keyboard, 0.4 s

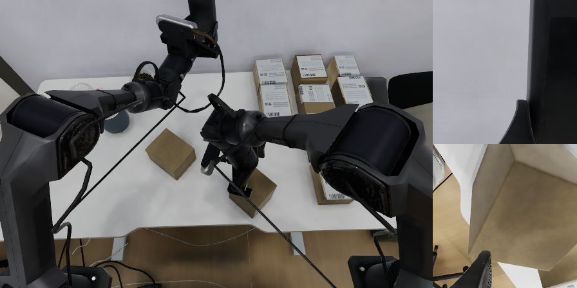R 75 619 251, 35 93 -5, 33 -8 94, 99. L -47 427 567, 40 -7 91, 91 0 -40, 62. Camera 770, -2 88 48, 100 3 0

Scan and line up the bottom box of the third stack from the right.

R> d4 f1 w5 e16 j2 L> x17
